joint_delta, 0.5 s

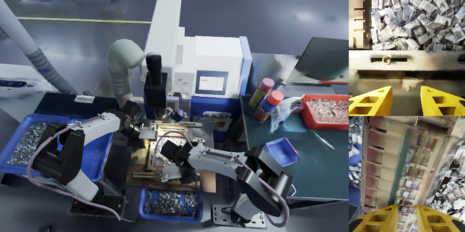R joints 57 94 52 -50 1 -48, 135 -68 71, -1 -3 -100, 96 27 -2, 17. L joints -18 96 54 -38 22 69, 277 127 86, 5 -41 -91, -100 -3 -4, 27. Camera -85 -30 872, 55 3 -84, 7 -100 1

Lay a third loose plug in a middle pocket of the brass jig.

R511491499504499501494 L489518499511502494499
